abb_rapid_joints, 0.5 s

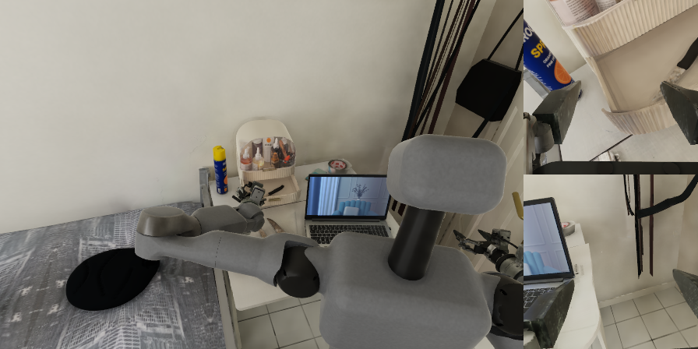R joints -98 65 73 133 39 -35 -25, 416 -338 215, 92 25 -29, 25 -97 -3, 88. L joints 63 5 -2 -120 -73 3 -39, 523 455 162, 89 19 -40, 3 -93 -38, 71. Camera -441 213 1046, 77 16 -62, 20 -98 0
T_ROB_R: MoveAbsJ [-98.3,65.3,73.2,133.5,38.5,-34.7,-25.4], vmax, fine, tool0;
T_ROB_R: g_MoveTo 88.2;
T_ROB_L: MoveAbsJ [63.2,5.0,-2.2,-120.3,-72.7,3.4,-39.2], vmax, fine, tool0;
T_ROB_L: g_MoveTo 70.6;

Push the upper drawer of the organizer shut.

T_ROB_L: MoveAbsJ [53.6,-12.0,11.2,-128.1,-66.9,-4.2,-63.5], vmax, fine, tool0;
T_ROB_L: g_MoveTo 70.8;
